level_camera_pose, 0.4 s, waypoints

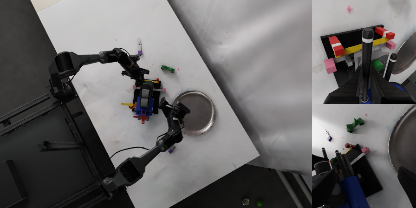R 76 1282 203, -7 70 71, 69 55 -47, 99. L -79 1339 356, 44 84 -32, 87 -49 -10, 11. Camera 1442, 0 99 16, 100 0 0
R519821301493570571569555453099 L480835339544584468587451490011

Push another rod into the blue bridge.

L480835336544584468586451490007
